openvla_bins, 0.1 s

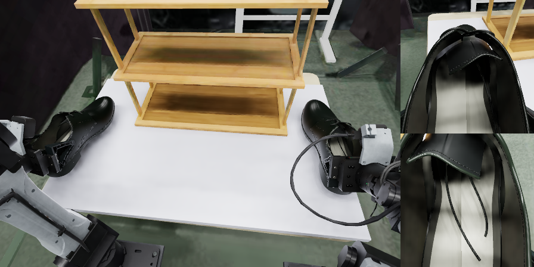R 333 69 547, 6 -17 98, 100 0 -6, 80. L -366 20 605, 33 -46 82, 94 18 -28, 85. Camera 561, -6 -63 -77

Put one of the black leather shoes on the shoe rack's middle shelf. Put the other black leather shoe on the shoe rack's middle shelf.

128 128 128 128 128 128 103 128 128 128 128 128 128 116
